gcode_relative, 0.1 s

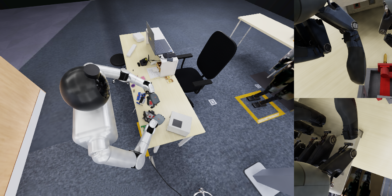R 396 -89 64, 2 6 -100, 83 56 5, 13, tips 22 91 50, 6 134 127, -22 86 78, -43 102 82, -63 120 75. L 388 40 132, -31 -13 -94, -36 93 -1, 30, tips 20 -59 62, 15 -136 137, -18 -101 59, -38 -117 63, -56 -130 67. Camera 177 -462 1081, 19 52 -83, 94 -34 0

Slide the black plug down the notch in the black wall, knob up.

T1 G91 G1 X-0.7 Y-0.6 Z-0.3 A0.0 B0.0 C0.0 S0.0
T2 G91 G1 X0.0 Y0.0 Z0.0 A0.0 B0.0 C0.0 S34.1
